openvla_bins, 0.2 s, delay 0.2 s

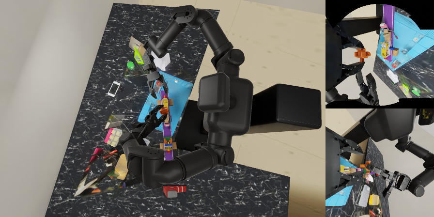R -14 -75 1009, 35 93 7, -92 32 24, 67. L 5 9 1019, 52 -49 70, -40 -86 -31, 53. Camera 1259, 0 -19 -98

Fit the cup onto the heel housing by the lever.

128 128 128 128 128 128 158 129 125 128 128 130 129 108
